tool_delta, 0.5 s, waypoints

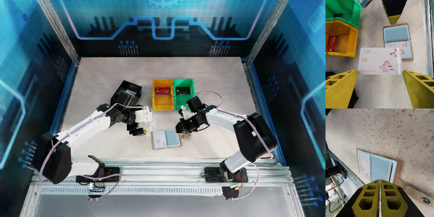R 82 896 381, -61 79 -7, 77 61 18, 0. L -86 824 399, 56 81 17, 8 15 -98, 84. Camera 942, 0 87 50, 100 -1 0

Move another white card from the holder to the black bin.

R494475489497497467515 L472455441496483527495
